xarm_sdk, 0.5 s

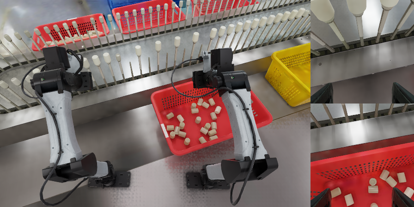R 363 -182 327, 68 13 -72, 17 -99 -3, 63. L 316 312 355, 63 12 -77, 14 -99 -4, 63. Camera -116 -4 874, 54 3 -84, 2 -100 -2
right.set_servo_cartesian([363.1, -182.3, 327.1, -177.7, -43.9, 7.9])
right.set_gripper_position(545)
left.set_servo_cartesian([316.2, 311.5, 355.3, -176.8, -40.0, 5.7])
left.set_gripper_position(544)

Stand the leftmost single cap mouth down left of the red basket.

right.set_servo_cartesian([417.3, -120.0, 344.4, -177.0, -53.4, 12.5])
right.set_gripper_position(533)
left.set_servo_cartesian([339.0, 337.1, 393.6, -175.8, -48.0, 11.3])
left.set_gripper_position(379)
